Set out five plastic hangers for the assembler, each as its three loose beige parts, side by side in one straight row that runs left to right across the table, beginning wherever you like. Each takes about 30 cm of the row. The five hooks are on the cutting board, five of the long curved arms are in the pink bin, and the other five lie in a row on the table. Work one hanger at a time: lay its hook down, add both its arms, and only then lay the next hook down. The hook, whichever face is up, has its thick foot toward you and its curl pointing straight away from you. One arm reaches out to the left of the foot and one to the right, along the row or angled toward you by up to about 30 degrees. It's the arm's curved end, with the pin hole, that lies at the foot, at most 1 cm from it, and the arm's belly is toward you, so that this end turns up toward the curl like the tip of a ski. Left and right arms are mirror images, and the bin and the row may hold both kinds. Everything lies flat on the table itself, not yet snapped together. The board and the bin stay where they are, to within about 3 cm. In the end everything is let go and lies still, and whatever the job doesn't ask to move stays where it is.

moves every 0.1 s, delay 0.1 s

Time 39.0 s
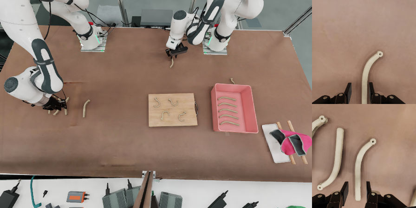C572 R343727314500600500595500530035e375587402 L539727420502600497404501474035e605569436

L490520503503501502500
L490520503504500502500
L490519502504500502500
L489517501504500502500
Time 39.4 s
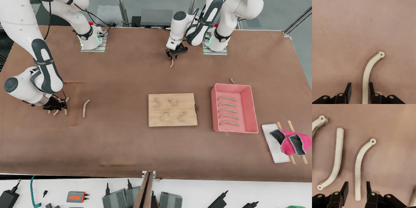C572 R343727314500600500595500530035e375587402 L539729420502600497404501474035e604570435

L489515501503501502500
L489514501503501502500
L489514502503501502500
L489513502503501502500
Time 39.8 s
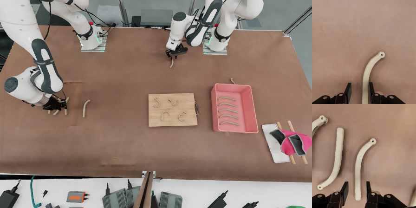C572 R343727314500600500595500530035e375587402 L539729420502600497404501474035e604571434

L492514502504500501500
L496513504504500500500
L499511505503500500500
L501507504
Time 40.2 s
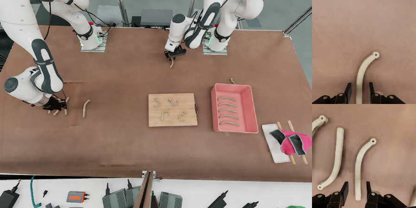C572 R343727314500600500595500530035e375587402 L536732420500600499404500474035e602572431

L502502502
L502498500
L501496499
L502496499
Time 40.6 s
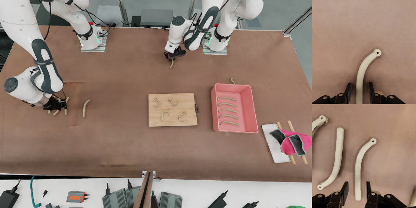C572 R343727314500600500595500530035e375587402 L536734421500600501403500474035e600574428

L502496499
L502496499
L502496499
L502496499
L502496499
L502496499
L502497500
L503498500
L504499501
L504500502
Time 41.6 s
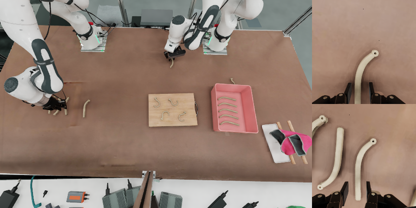C572 R343727314500600500595500530035e375587402 L536733420499600500403499474035e601573429

L503500501
L502500501
hold
hold
